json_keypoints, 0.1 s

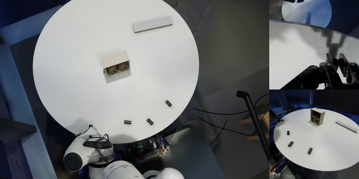R 363 188 35, 34 -13 -93, 34 94 -1, 18. Camera 203 19 1212, 23 -10 -97, -38 -92 0
{"arm": {"points": [323.1, 203.3, 147.1, 356.8, 169.8, 35.3, 369.9, 205.6, 35.0]}}

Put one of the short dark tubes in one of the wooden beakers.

{"arm": {"points": [345.0, 164.4, 173.2, 383.0, 141.2, 61.3, 389.1, 160.4, 61.2]}}
